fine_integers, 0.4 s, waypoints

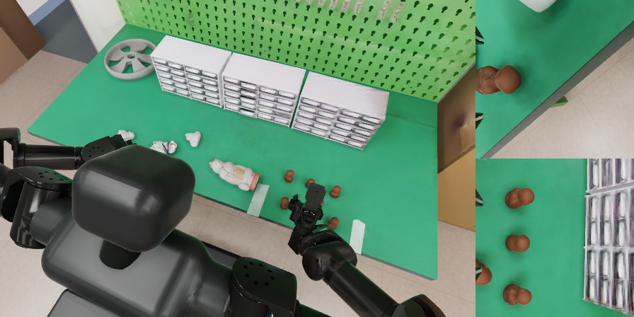R 394 -299 149, 77 3 -64, 3 -100 0, 55. L 350 437 69, 31 43 -85, -81 58 0, 62. Camera -16 -218 1040, 46 20 -87, 39 -92 0
39352,-29936,14910,-28329,-441,-13204,5489,34954,43710,6866,-12032,23328,3382,6196

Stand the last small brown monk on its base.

39352,-29907,14909,-28317,-435,-13190,5548,36831,46334,1904,-12126,23294,3417,6244
